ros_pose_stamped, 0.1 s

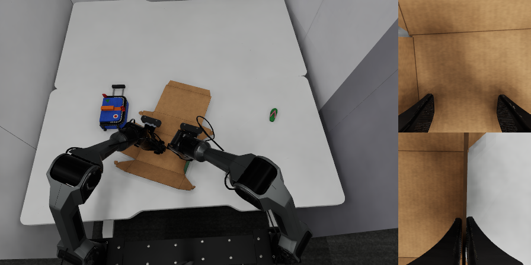R 317 -12 61, 19 -7 -98, -35 -93 0, 2. L 380 135 16, 20 -9 -97, -42 -91 -1, 61. Camera -21 -36 939, 44 -2 -90, -5 -100 -1
right_pose: {position: {x: 0.3175, y: -0.0119, z: 0.0612}, orientation: {x: 0.978, y: -0.180, z: 0.100, w: 0.017}}
right_gripper: {position: 0.0025}
left_pose: {position: {x: 0.3804, y: 0.1353, z: 0.0160}, orientation: {x: 0.971, y: -0.212, z: 0.110, w: 0.021}}
left_gripper: {position: 0.0610}

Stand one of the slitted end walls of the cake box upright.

right_pose: {position: {x: 0.3182, y: -0.0142, z: 0.0637}, orientation: {x: 0.978, y: -0.183, z: 0.100, w: 0.020}}
right_gripper: {position: 0.0000}
left_pose: {position: {x: 0.3669, y: 0.1414, z: 0.0009}, orientation: {x: 0.974, y: -0.210, z: 0.081, w: 0.018}}
left_gripper: {position: 0.0603}
